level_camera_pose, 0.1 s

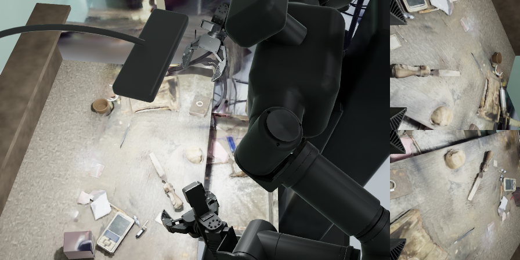R 7 1039 919, -39 68 -62, -86 -2 52, 108. L -35 1047 466, -41 61 68, 85 0 52, 108. Camera 1174, 1 83 56, 100 -1 0
R502760480461568438414498552108 L491762366459561568585500552108

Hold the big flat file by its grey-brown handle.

R504761480464569438413499549108 L493763367460561568586499551108
